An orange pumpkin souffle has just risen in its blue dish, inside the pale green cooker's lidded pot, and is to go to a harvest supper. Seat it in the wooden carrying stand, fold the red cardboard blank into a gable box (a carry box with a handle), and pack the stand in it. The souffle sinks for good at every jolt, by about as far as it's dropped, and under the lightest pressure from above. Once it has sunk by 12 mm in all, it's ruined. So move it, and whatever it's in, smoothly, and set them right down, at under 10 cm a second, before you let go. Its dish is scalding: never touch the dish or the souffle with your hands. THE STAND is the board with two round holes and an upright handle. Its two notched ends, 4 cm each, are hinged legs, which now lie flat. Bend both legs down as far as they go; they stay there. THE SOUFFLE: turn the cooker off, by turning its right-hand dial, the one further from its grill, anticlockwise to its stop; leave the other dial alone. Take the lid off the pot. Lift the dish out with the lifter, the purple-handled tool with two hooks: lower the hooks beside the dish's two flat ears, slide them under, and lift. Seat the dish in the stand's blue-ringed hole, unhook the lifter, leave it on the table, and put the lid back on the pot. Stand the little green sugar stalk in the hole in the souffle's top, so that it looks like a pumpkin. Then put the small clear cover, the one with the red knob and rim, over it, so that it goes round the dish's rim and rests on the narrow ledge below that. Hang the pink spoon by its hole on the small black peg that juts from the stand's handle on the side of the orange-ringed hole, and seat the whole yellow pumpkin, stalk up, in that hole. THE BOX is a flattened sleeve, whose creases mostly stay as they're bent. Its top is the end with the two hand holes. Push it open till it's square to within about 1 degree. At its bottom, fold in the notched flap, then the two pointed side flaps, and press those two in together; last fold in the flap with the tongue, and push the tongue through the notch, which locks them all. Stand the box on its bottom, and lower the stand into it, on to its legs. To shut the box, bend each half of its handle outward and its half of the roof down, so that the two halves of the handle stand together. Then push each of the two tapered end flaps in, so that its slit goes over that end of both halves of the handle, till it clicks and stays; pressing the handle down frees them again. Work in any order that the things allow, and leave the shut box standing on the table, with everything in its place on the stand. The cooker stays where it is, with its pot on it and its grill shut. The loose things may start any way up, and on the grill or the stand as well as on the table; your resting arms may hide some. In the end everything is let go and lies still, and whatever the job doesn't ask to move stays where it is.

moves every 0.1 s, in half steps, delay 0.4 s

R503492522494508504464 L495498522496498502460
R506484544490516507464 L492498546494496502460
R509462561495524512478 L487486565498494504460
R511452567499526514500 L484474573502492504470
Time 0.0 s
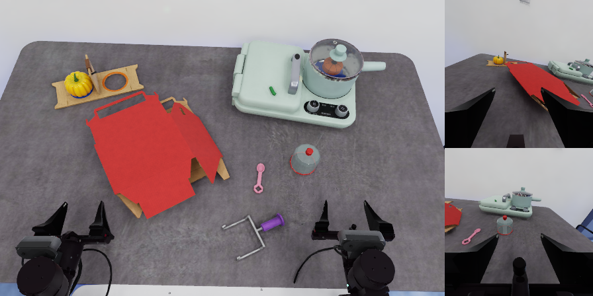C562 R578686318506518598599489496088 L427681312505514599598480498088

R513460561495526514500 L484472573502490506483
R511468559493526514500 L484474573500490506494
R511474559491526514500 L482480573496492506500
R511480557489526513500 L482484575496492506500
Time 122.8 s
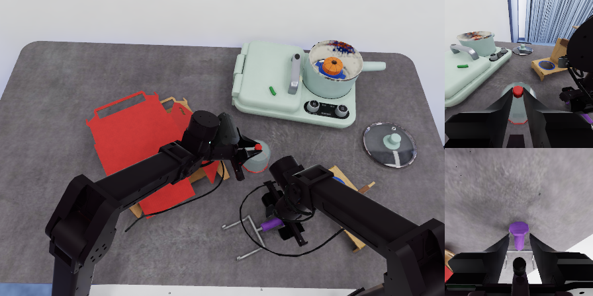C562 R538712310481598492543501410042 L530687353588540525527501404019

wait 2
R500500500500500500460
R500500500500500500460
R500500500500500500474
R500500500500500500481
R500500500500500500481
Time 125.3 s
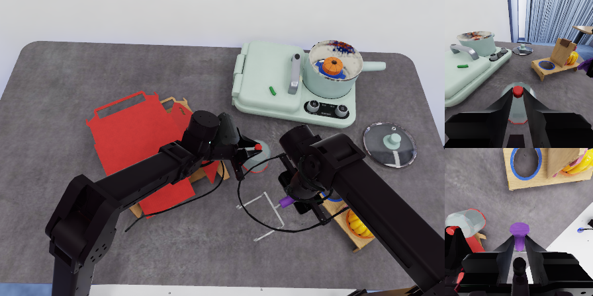C562 R547682319499600507548507413020 L530687353588540525527501404019

R539438562526490467490
R537440568526490467490
R536440574526490465490
R532448574526490469490
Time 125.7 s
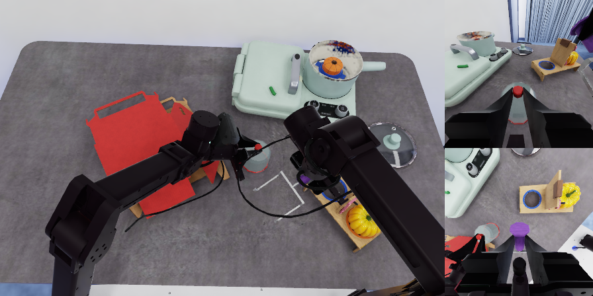C562 R555669328517596524555511417020 L530687353588540525527501404019

R528454574524490471490
R521462561519492477490
R519466563519494479490
R520466569519494479490
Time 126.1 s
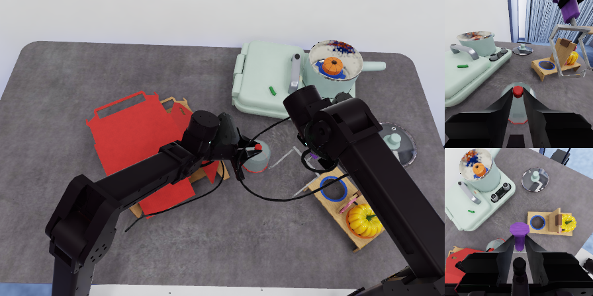C562 R561659341534585540562511423020 L530687353588540525527501404019

R520466571521494479490
R520468571521492479490
R518466577521492477490
R520466579521494477490
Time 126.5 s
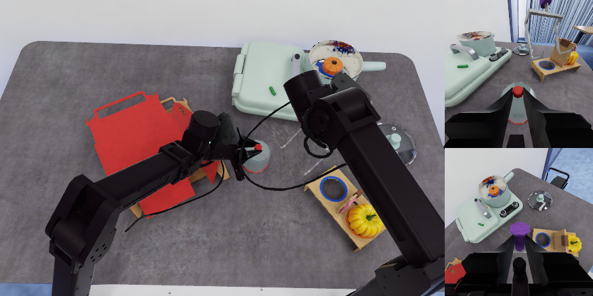C562 R565653353543575550567510427020 L530687353588540525527501404019

R518470579519494479490
R520470579521494479490
R518470579521492479490
R518470579521494479490
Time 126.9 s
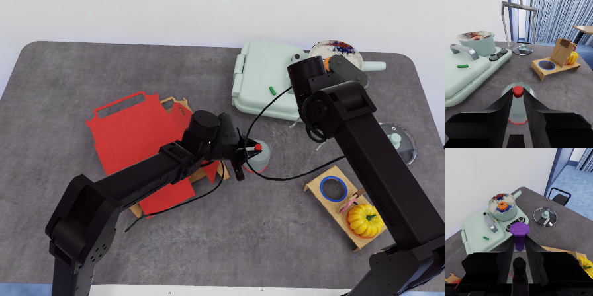C562 R568649366550562560572509431020 L530687353588540525527501404019

R518476579519494479490
R518476579519494481490
R518470579519494481490
R518470581521494481490
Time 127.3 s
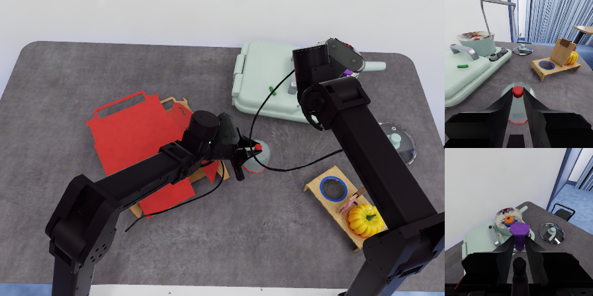C562 R572646380555548568575507435020 L530687353588540525527501404019

R518472577519494481490
R518474577519492481490
R516474577519492483490
R512476573519492485490
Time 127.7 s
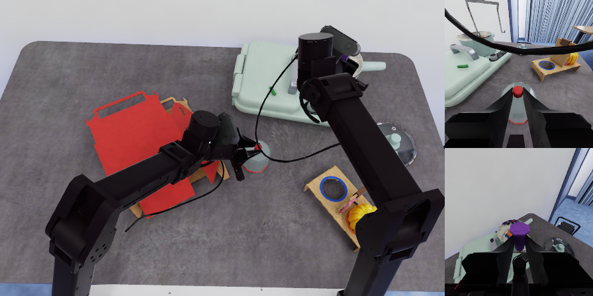C562 R575644394557535574578503438020 L530687353588540525527501404019

R506482546513492491490
R508486536510494495490
R510488537510496497490
R512494537508496496490
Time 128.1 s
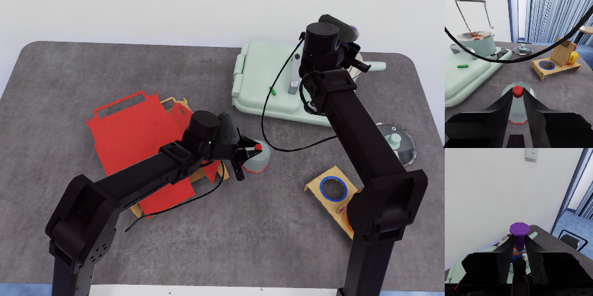C562 R579642408559521578580500440019 L530687353588540525527501404019

R508498530506496496490
R503492522506494498490
R501490518506494498490
R503492518506496498490
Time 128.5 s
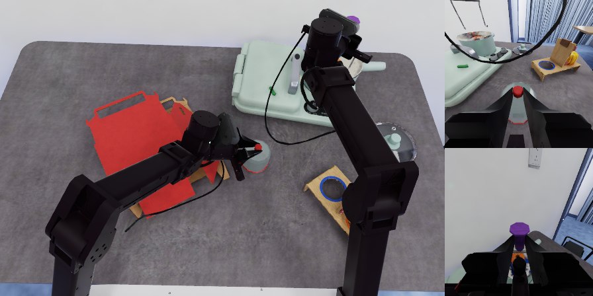C562 R581641414559516580581499441019 L530687353588540525527501404019

R505496520506496498490
R507498520
R507496518504496500490
R503494514
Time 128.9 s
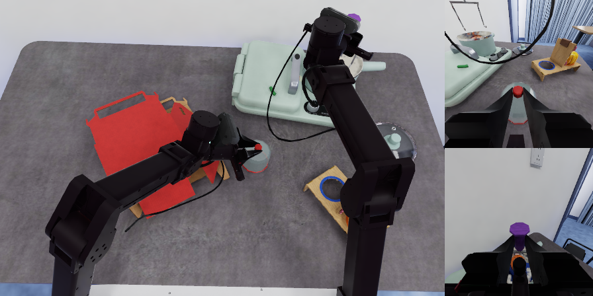C562 R583643418558514580581498441019 L530687353588540525527501404019

R499494510
R496496508
R496494508
R496494508
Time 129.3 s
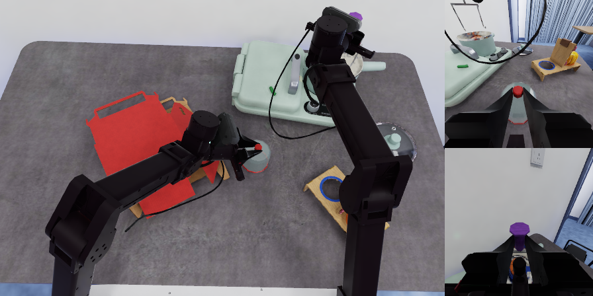C562 R585643420558513580581498441019 L530687353588540525527501404019

R496494508
R496496508
R496496506
R496494506
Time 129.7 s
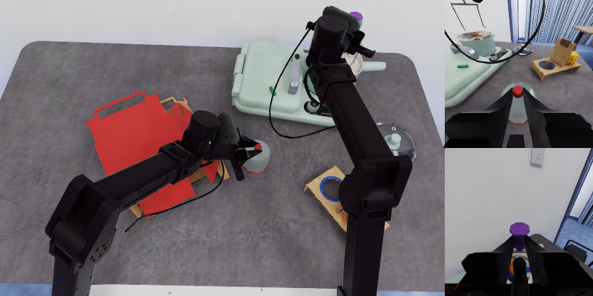C562 R585643420558513580581498441019 L530687353588540525527501404019

R496494506
R496496506
R496496506
R496494506
R496494506
R496494506
R496494506
R496496506
R498496506
R500496504
R500496504
R500496504
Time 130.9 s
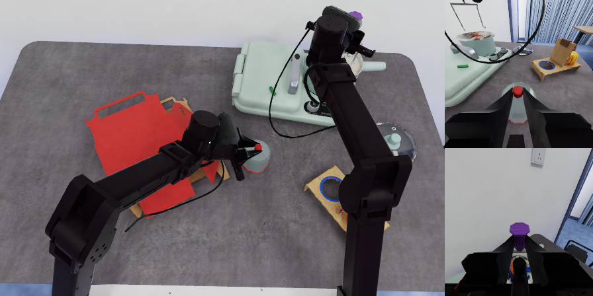C562 R585643420558513581581498442019 L530687353588540525527501404019

hold
hold
hold
hold
hold
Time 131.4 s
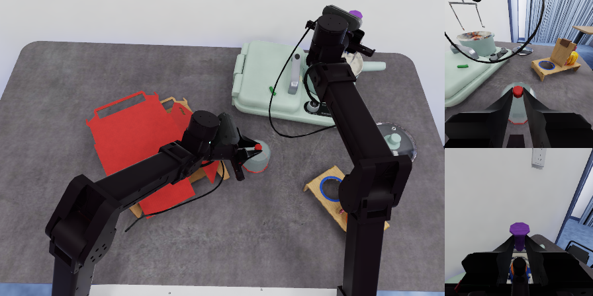C562 R585643421557513581582499443019 L530687353588540525527501404019

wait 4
R509510515502500498490
R519520527
R526538535502500498490
R526546537502500498490
R517544527
R509540516502500498490
